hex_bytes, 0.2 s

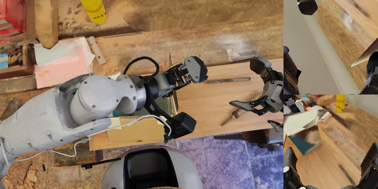R 251 544 151, -85 17 49, 50 0 87, 120. L 114 524 146, 83 47 30, -42 88 -21, 120. Camera 801, 0 98 20, 100 0 0

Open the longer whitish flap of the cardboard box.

80080080080080080000083D7EB9038088067F9000
